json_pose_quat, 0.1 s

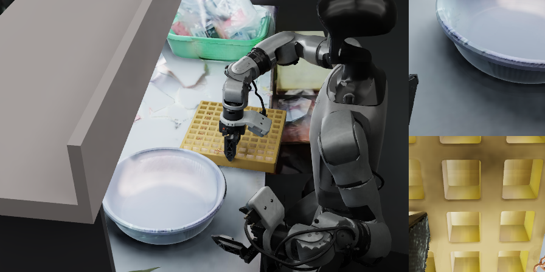R 250 -71 39, -2 3 -100, -8 100 3, 54. L 163 284 159, 89 -35 -28, -36 -93 2, 82. Camera -7 999 917, 23 -76 -60, -96 -29 0
{"right": {"position": [0.250, -0.071, 0.039], "rotation": [0.009, 0.041, -0.999, -0.016], "gripper": 0.054}, "left": {"position": [0.163, 0.284, 0.159], "rotation": [0.117, 0.788, -0.141, 0.588], "gripper": 0.082}}

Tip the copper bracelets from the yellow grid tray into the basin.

{"right": {"position": [0.255, -0.072, 0.054], "rotation": [0.000, 0.042, -0.999, -0.018], "gripper": 0.013}, "left": {"position": [0.162, 0.284, 0.159]}}
